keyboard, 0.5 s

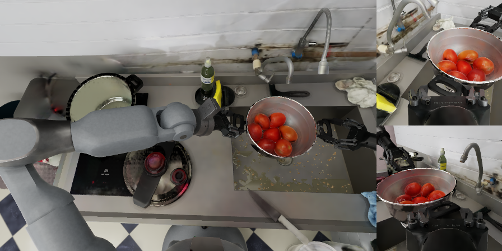R 421 695 301, -76 38 53, 57 0 82, 69. L 140 690 327, 69 66 29, 39 0 -92, 70. Camera 899, -6 91 42, 100 7 0

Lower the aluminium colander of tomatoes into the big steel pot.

R> a119 r34 w32 q4 x41 L> a119 r35 w16 q4 x41
